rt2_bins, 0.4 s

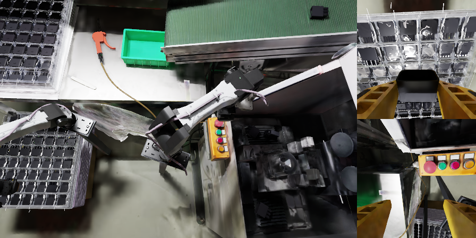R 223 -382 197, 17 -5 -98, -94 -32 -15, 72. L -366 434 -185, 0 3 -100, -27 96 3, 50. Camera -161 -247 956, 34 2 -94, 32 -94 10

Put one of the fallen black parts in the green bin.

0 126 115 127 129 134 99 62 125 122 89 126 129 129 232
